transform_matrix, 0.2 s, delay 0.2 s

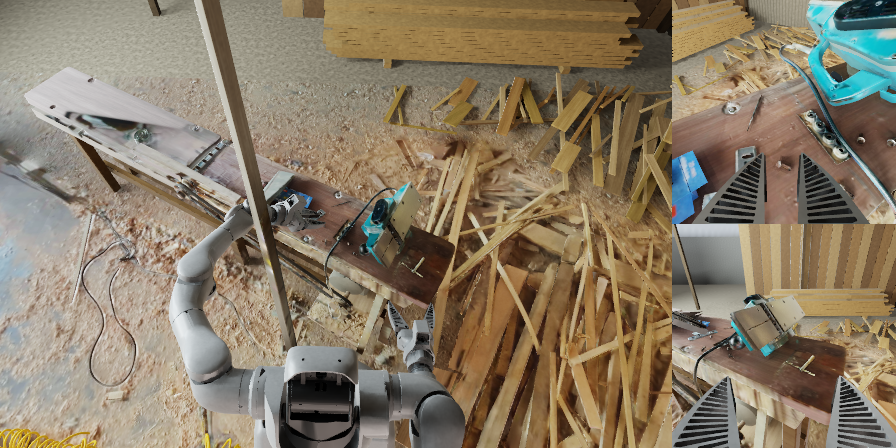R 332 -262 152, 92 -2 -39, -2 -100 0, 119. L 719 44 50, 38 -65 -65, -87 -50 0, 38. Camera -161 -19 1346, 55 0 -83, 2 -100 2
right matrix: 0.391 -0.023 0.920 0.332 -0.010 -1.000 -0.021 -0.262 0.920 -0.001 -0.391 0.152; gripper: 0.119
left matrix: 0.324 -0.866 0.380 0.719 -0.568 -0.499 -0.654 0.044 0.756 -0.004 -0.654 0.050; gripper: 0.038

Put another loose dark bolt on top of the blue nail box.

left matrix: 0.320 -0.869 0.377 0.719 -0.568 -0.495 -0.657 0.040 0.758 -0.004 -0.652 0.044; gripper: 0.039
